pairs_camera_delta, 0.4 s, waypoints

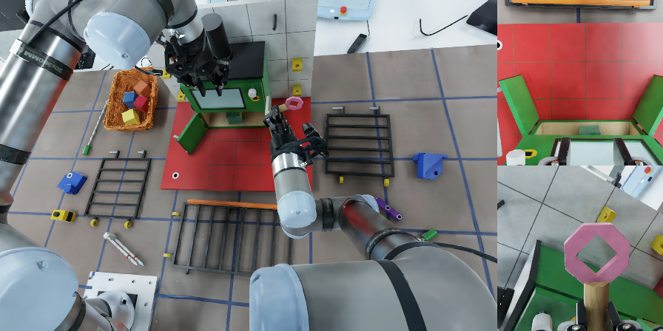R 78 -146 723, -8 -80 60, 60 44 66, 18. L -94 -188 666, 16 38 91, -98 0 18, 38. Camera 895, -16 -38 -91

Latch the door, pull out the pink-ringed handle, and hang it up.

R: position x=+12 y=-38 z=-15 rotation rx=-14.1 ry=+28.8 rz=-17.9 grip=-18 | L: position x=-51 y=+48 z=+0 rotation rx=+0.2 ry=-0.1 rz=+0.0 grip=-1
